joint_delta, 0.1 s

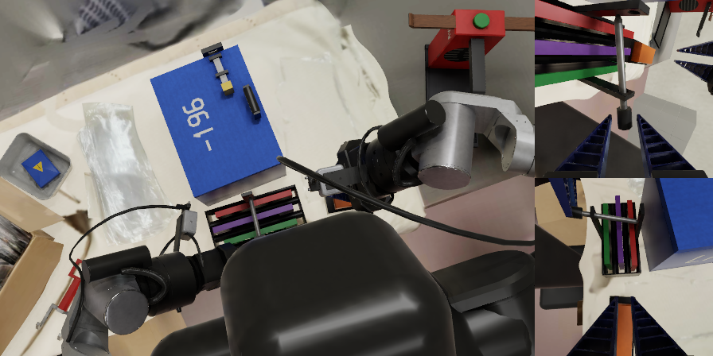R joints -25 -79 38 -137 -80 56 -122, 228 -137 147, 2 54 -84, 100 -4 0, 18. L joints 11 40 -23 -131 75 61 58, 153 9 121, 4 -84 -55, 13 -54 83, 34. Camera 125 9 1110, 16 -5 -99, -30 -95 0

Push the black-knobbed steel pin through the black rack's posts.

R500500500500500500500499 L457500501524532539465496
